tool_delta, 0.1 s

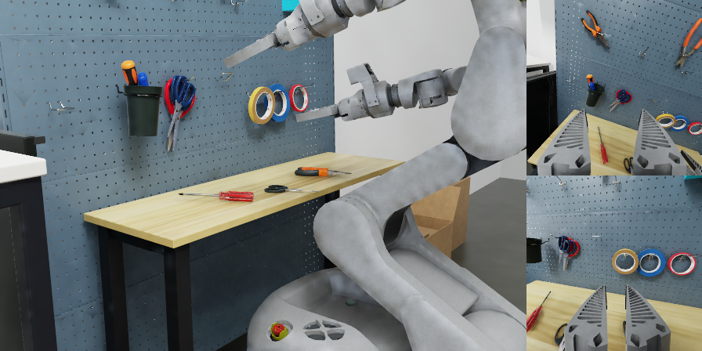R 112 163 1497, -85 25 47, 47 -5 88, 44. L -36 -4 1194, -73 35 58, 50 -30 81, 119. Camera 339, 0 21 98, 100 1 0

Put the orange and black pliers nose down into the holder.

R484513484504483497506
